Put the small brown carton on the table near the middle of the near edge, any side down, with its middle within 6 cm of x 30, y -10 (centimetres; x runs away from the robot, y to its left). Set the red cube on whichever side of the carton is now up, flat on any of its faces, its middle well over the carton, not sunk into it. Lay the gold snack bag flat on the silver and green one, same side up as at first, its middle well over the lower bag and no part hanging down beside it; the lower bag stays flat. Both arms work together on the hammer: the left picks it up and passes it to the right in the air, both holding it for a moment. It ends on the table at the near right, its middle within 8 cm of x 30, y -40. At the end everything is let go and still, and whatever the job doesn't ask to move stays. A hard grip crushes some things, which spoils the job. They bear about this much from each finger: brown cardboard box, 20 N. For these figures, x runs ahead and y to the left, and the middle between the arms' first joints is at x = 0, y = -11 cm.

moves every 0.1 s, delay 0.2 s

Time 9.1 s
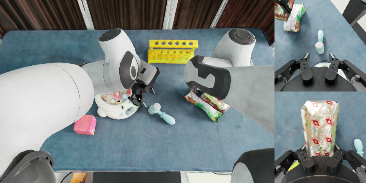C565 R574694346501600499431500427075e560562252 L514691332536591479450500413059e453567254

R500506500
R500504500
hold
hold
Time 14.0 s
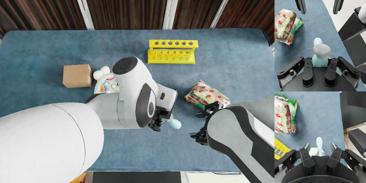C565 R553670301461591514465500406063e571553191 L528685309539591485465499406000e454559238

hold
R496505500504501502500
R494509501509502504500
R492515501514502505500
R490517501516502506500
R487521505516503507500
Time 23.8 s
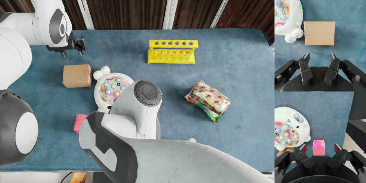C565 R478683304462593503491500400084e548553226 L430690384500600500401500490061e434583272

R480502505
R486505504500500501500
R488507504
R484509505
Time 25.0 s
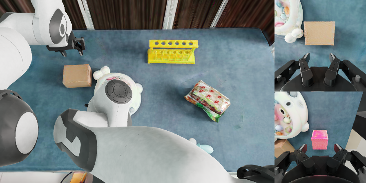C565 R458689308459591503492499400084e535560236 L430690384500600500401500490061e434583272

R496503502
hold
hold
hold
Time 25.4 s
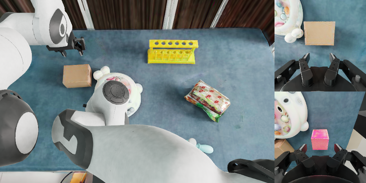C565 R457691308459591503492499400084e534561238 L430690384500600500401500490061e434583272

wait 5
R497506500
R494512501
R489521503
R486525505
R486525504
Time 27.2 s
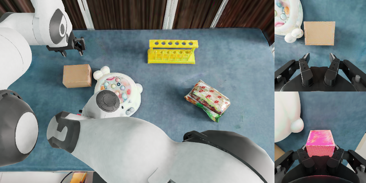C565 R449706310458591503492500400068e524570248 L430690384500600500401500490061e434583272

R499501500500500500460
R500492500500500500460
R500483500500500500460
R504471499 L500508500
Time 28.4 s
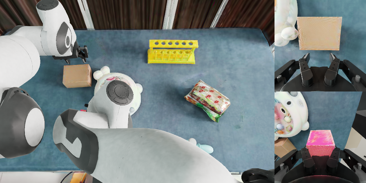C565 R460686307458591504491500400058e538558234 L430705384500600499401500490061e434589276

R532498491 L501504480500501500500
R533498492 L502501474500502501500
R533498492 L502498468500504501500
R533499491 L503498465500504500500
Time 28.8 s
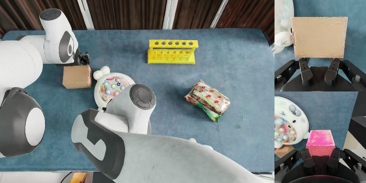C565 R472686305458591504491500400058e544555230 L431710380500600499400500490061e434589277

R532498491 L502499464500503500500
R532498492 L500499464501503500500
R532498492 L500499465
R533498492 L500499464
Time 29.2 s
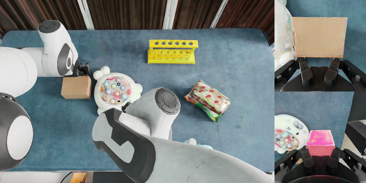C565 R488685302458591504491500400058e551552223 L433710365500600499400500496061e434579269

R533498491 L499499465
R533498492 L499499465
R533498492 L499499465
R533498492 L499499465
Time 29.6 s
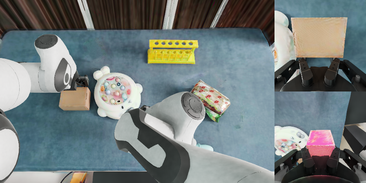C565 R500684299458591504491500400058e557551218 L433710353500600500400500497061e434572263

R533498491 L499499470
R530498492 L499499476
R519499495 L500499487
R515499496 L500499495
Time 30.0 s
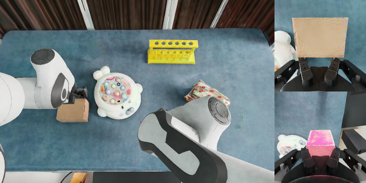C565 R514684297458591504491500400058e562550211 L433710339500600500400500497061e434567256

R515499496
R518499496
R514498496
R507500498
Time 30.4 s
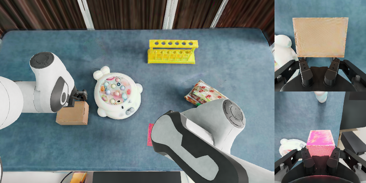C565 R523684295458591504491500400058e565550207 L434710336500600500400500497061e434565254

R506500498
R507499499
R508499498
R507499498
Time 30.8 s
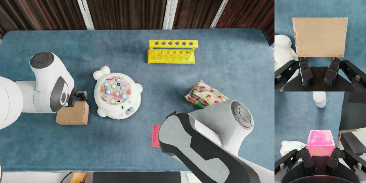C565 R527683294458591504491500400058e567550205 L433710336500600500400500497061e434565254

R507500498
R507499498
R504499499
hold
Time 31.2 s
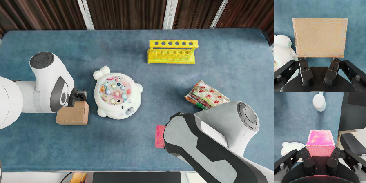C565 R530683293458591504491500400058e567551204 L433710336500600500400500497061e434565254

hold
hold
L493500503500496500512
L486500506500492500512
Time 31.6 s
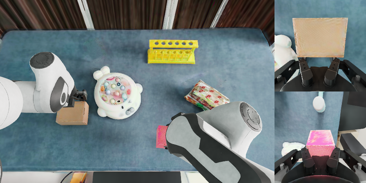C565 R531683293458591504491500400058e568551203 L433710336500600500400500497061e434565254

L481501505500487500509
L483502503500484500500
L487502499500484500500
L489501498500483500500
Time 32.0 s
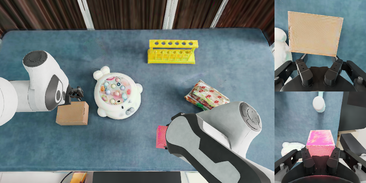C565 R531683293458591504492500400058e568551203 L427709337500600500402500482073e433565254

L490500496500483500500
L490500496500484500500
L495500493500484500500
L501500489500483500500
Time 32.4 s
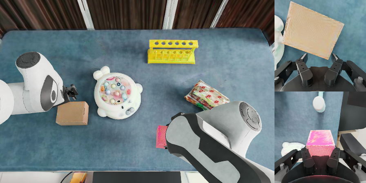C565 R531683293458591504492500400058e568551203 L423710335500600499408499460073e432565254

L505500488501486500500
L504499491501489500500
L505500489501494500500
L509501485
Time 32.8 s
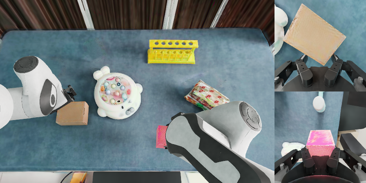C565 R531683293458591504492500400058e568551203 L422710331500600499420499440073e434564252

L514500477
L514500472
L515499470
L516500470
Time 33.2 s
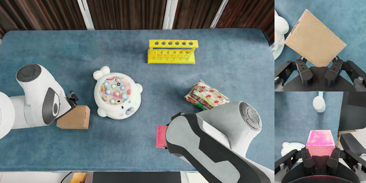C565 R531683293458591504492500400058e568551203 L427710323500600499423500436073e435561248

L519500473
L521500475
Re494500499 L525499479
Re494500499 L528500482
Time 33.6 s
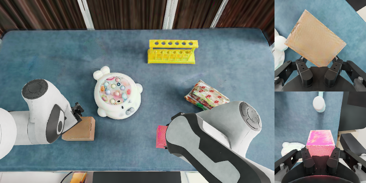C565 R531683293458591504492500400058e567551203 L435710311500600499423500436073e437558241

L530500486
L530500487
L530499488
L531499488
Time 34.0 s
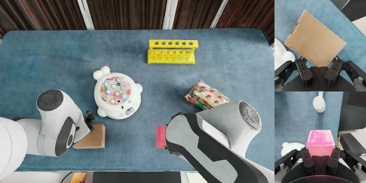C565 R530683293458591503492500400058e566550203 L447710304500600500423500436073e440556237

L532500489
L532501489
L531500489
L531500489
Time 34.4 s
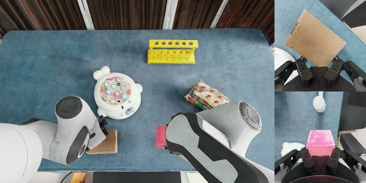C565 R530683293458591504492500400058e566550203 L460710299500600500423500436073e444556235

L531500489
L531500489
L527500491
L522500493
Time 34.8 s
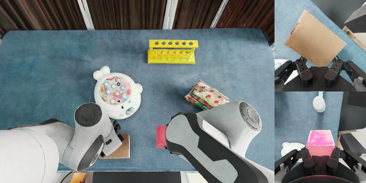C565 R530683293458591504492500400058e566550203 L472710295500600500423500436073e447555234

L509494499
L499488504
L493475508
L492468508
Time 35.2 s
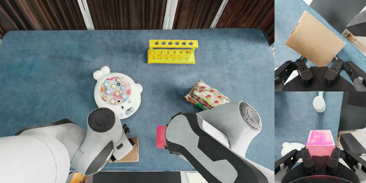C565 R530683293458591504492500400058e566550203 L480708292500600500423500436073e448555231

L495464504
L498465502
L500474500
L501481500
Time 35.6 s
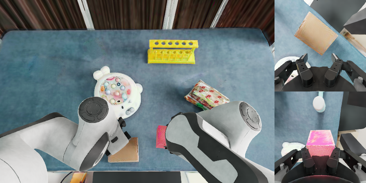C565 R531683293458591504492500400058e566550203 L477695295499600500423500436073e444552220

R493498499 L495491503499501499512
R485497497500499500490 L489494507499501499512
R474495496500498500490e493500496 L479495511499500499509
R470494495500498500490e493500496 L475494512
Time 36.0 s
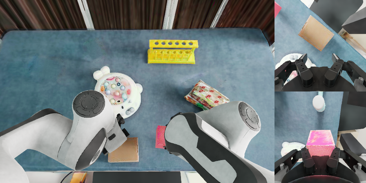C565 R530683293458591503492500400058e566550203 L477688295499600500423500436076e441550213

R469494495500498500490 L473492512
R470493496500497500490 L473493512
R469493496 L474493513
R469493496500498500490 L474493513
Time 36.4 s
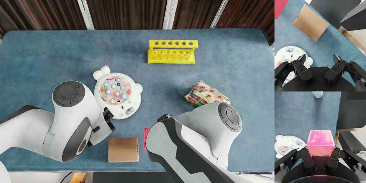C565 R517681290458591502496500400058e564551202 L465686299500600499423500436085e438550212

R469494495500498500490 L473493513
R470495496500498500490 L473493512
R469495496500498500490 L473493513
R471496496500498500490 L476493512
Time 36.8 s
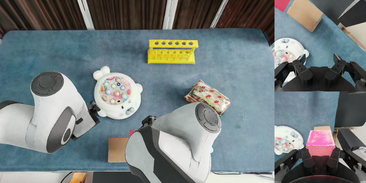C565 R504678287458591500500500400058e563551201 L453683304500600499423500436085e436550211

R481497498 L485496508
R488504499500499500490 L492498505
R490509499 L494499505
R487510499 L492498506
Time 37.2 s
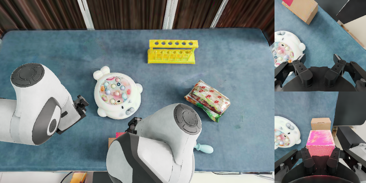C565 R495677285458591499503501400058e561550203 L444681307500600499423500436085e435550211

R488507500500499500490 L492499505
R494503500 L497500503
R497504501
R499505501
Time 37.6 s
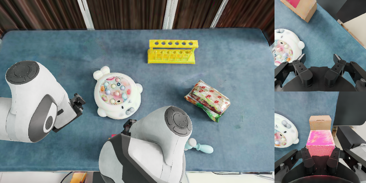C565 R491681285458591499504500400058e558550208 L441680308500600499423500436085e435550212

R498507500
R498507501
R498507501
R498505501
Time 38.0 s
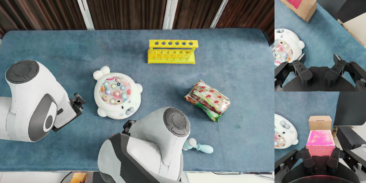C565 R491683285458591498504500400058e557550210 L441680309500600499423500436085e435550212

R498501501
R498499501
hold
hold
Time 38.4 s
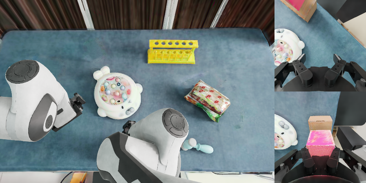C565 R490685285458591499504500400058e555550212 L441680309500600499423500436085e435550212

hold
R500505500
R500511500
R500515500
R499514501
R498506502500499501527
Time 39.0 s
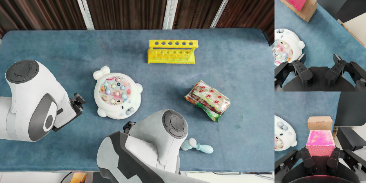C565 R490688284458591498504500400058e554551214 L441680309500600499423500436085e435550212

R499501501500499500527
R499498501500500500527
R500499499500500500521
R500492499500500500512
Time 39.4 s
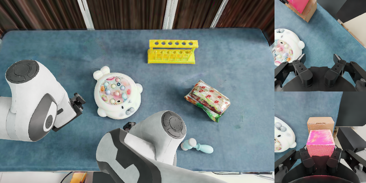C565 R490690285458591498505500400068e552551217 L441680309500600499423500436085e435550212

R500484500
R500471499
R502465499
R502463498
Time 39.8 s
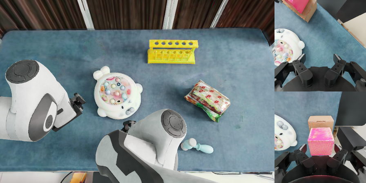C565 R489687285458591498504500400085e554551215 L441680309500600499423500436085e435550212

R502464498
R502473498
R501480499
R501492500
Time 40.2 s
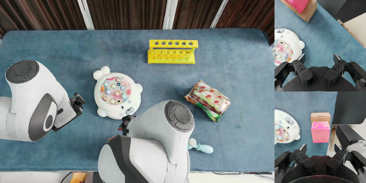C565 R490671285458591498504500400085e562551201 L441680309500600499423500436085e435550212

R501498500
hold
hold
hold
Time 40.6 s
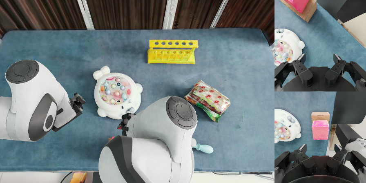C565 R490667285458591498504500400085e563551197 L441680309500600499423500436085e435550212

hold
hold
hold
hold
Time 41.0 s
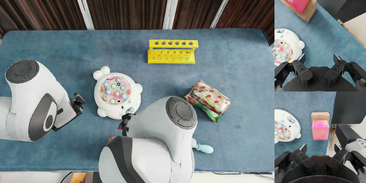C565 R490668285458591498505500400085e563551197 L441680309500600499423500436085e435550212

hold
hold
hold
hold
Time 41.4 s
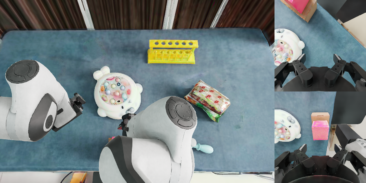C565 R490668285458591498505500400085e563551197 L441680309500600499423500436085e435550212

hold
hold
hold
hold
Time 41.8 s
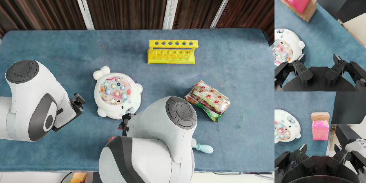C565 R490668285458591498505500400085e563551197 L441680309500600499423500436085e435550212

done
